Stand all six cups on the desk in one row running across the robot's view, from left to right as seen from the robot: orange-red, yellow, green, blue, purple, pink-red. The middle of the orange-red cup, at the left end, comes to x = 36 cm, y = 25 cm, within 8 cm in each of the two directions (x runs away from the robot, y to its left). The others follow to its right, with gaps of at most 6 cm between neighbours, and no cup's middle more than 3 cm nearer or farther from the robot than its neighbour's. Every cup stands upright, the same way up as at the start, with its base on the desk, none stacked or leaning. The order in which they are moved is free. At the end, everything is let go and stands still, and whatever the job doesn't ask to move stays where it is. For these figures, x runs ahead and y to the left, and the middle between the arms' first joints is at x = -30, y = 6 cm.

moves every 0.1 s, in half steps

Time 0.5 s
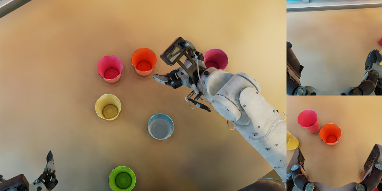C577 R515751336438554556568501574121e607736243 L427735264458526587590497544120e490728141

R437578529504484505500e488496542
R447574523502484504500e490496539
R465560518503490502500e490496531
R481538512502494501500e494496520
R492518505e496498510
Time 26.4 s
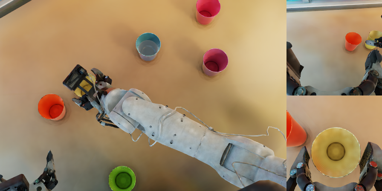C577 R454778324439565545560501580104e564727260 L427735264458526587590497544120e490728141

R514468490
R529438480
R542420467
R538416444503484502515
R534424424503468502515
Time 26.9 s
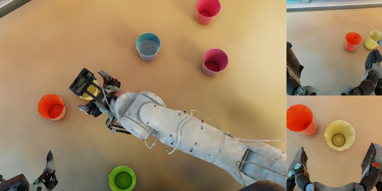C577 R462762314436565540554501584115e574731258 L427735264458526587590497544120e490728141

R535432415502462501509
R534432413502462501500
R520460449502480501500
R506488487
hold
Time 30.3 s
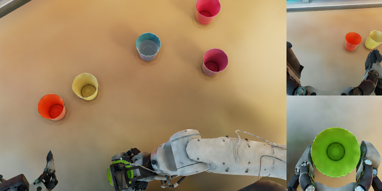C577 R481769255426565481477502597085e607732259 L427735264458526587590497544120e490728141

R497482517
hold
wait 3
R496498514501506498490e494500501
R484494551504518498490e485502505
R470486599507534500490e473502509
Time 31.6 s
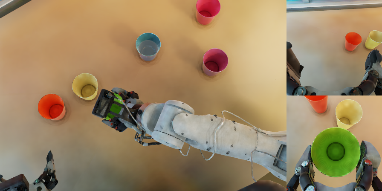C577 R476759307434566536544495590085e593731264 L427735264458526587590497544120e490728141

R511452632497560505490e449492517
R512456605495552508490e455490514
R511466576495540508490e465492511
R507480542497522505490e478494505
R502492515499508502490e489498502
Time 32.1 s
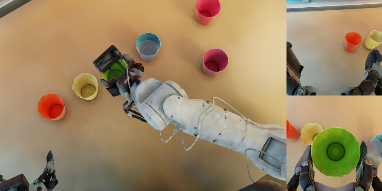C577 R479751328447564555573501569085e585730267 L427735264458526587590497544120e490728141

hold
hold
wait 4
R498516515
R497532531
R499542535
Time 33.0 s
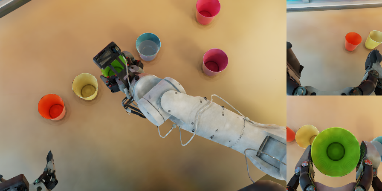C577 R478755332447564556573501568085e584729267 L427735264458526587590497544120e490728141

R499542532
R499546528
R500546526
R502550520
R499550516
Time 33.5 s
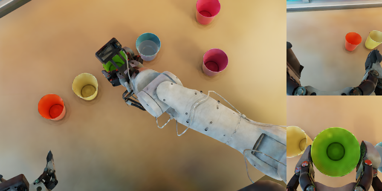C577 R478767339447564556573501568085e582729267 L427735264458526587590497544120e490728141

R500552512
R499552509
R500544504
R500534500
R500522500
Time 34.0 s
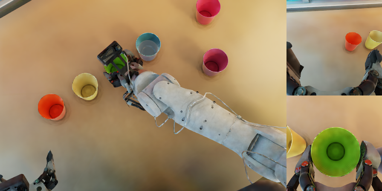C577 R478777341448564556573501568085e580729266 L427735264458526587590497544120e490728141

R501516498
R499510497498500499522
R499506497498500499522
R504490493500500500518
R509476489
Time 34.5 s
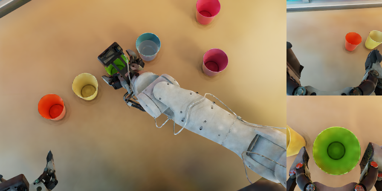C577 R479777340448565555574501568105e581730265 L427735264458526587590497544120e490728141

R521450478
R529434469
R536430459502498501515
R543434451500498500515
R528464468500498500509
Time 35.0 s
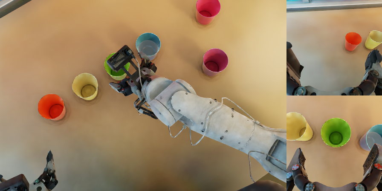C577 R487762332448565555573501568119e591731264 L427735264458526587590497544120e490728141

R506488490
R504502498
hold
hold
R513500501499504502500e506504490
R545502507497516505500e517514466
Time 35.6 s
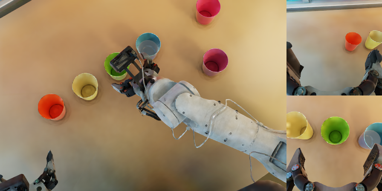C577 R490761332449565557575502566119e594732261 L427735264458526587590497544120e490728141

R594506517495534508500e531524432
R644516523494550510500e544526405
R694524523494558506500e553520387
R728526517497562498500e556510382
R731522505498560492500e552498391
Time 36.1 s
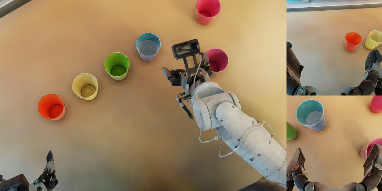C577 R535764338479564574597505524119e604737239 L427735264458526587590497544120e490728141

R698514493499548490500e542492411
R630506490500530493500e527492442
R552502493499512497500e511496476
R509500496
hold
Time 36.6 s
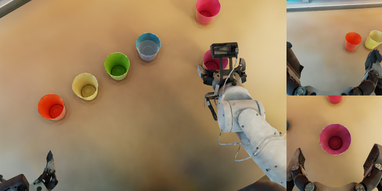C577 R557765337495565576600501506119e609735228 L427735264458526587590497544120e490728141

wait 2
R498516506
R497532517
R498540522
R498538522
R498538522
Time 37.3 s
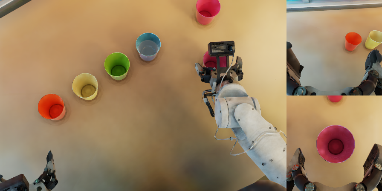C577 R557773342495565576600501506119e607736230 L427735264458526587590497544120e490728141

R498538522
R499532521500500500494
R499526516500500500494
R498516511500500500460
R498510506500500500460
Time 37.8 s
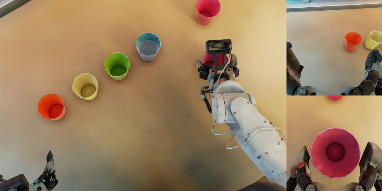C577 R557779345495565576600501505094e605737232 L427735264458526587590497544120e490728141

R500504504500500500460
R499500502500500500460
R498484503500500500460
R495470504500500500460
R479446522
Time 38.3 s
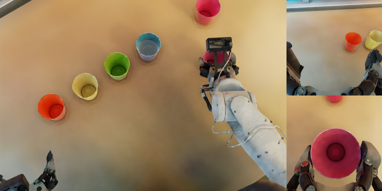C577 R556776346496565576600501505086e605737233 L427735264458526587590497544120e490728141

R466434535
R473450528
R490478512
hold
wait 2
R482500517500492500490
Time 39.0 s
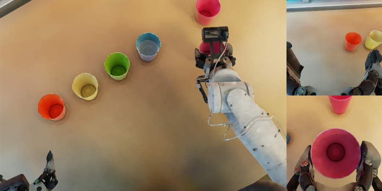C577 R552769351494565576600501506086e602737240 L427735264458526587590497544120e490728141

R465502532500486500490
R462502542501484498490
R462502542501484498490
R462502542500486500490
R460502541500484500490
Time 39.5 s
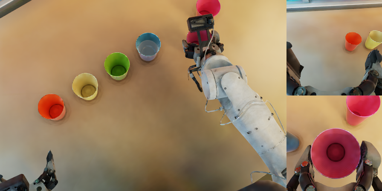C577 R542770360484565574598501520086e599736249 L427735264458526587590497544120e490728141

R462504542501484498490
R462508542501484498490
R463512540500484500490
R464514539500486500490
R466520538500486500490
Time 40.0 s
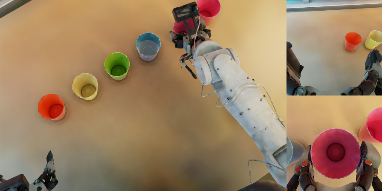C577 R531773370473565571594501534086e594733259 L427735264458526587590497544120e490728141

R466526535500484500490
R479528525500492500490
R488526516
R491520506
R493514500
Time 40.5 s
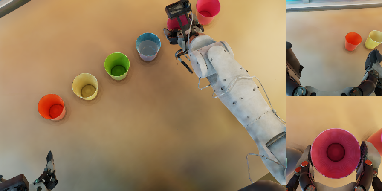C577 R528779375470565570592501539086e591732264 L427735264458526587590497544120e490728141

R496508500500498500521
R495506497500498500521
R501488491500500500517
R503474483
R513444468
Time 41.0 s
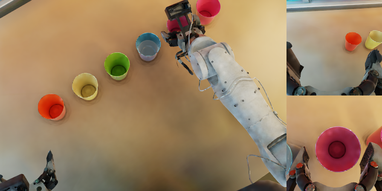C577 R528775372470565569592501539105e592732262 L427735264458526587590497544120e490728141

R522424455
R530420441502500501515
R533426429502500501515
R539434420503500499509
R538438418
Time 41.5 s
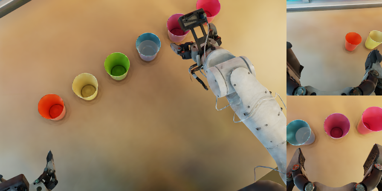C577 R536756354470565570592501539119e603735252 L427735264458526587590497544120e490728141

R524466451
R509490486
hold
hold
hold
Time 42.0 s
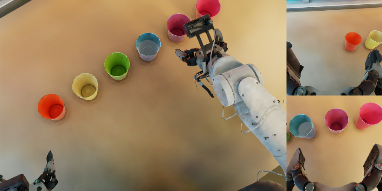C577 R538754350470565570592500539119e607735249 L427735264458526587590497544120e490728141

hold
hold
hold
hold
hold
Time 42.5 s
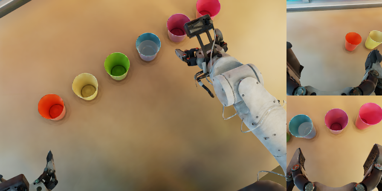C577 R538754350470565570592500539119e607735249 L427735264458526587590497544120e490728141

hold
hold
hold
hold
hold
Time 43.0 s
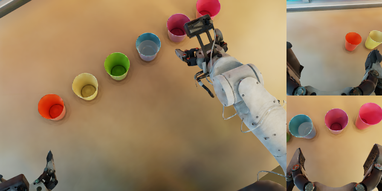C577 R538754350470565570592500539119e607735249 L427735264458526587590497544120e490728141

done
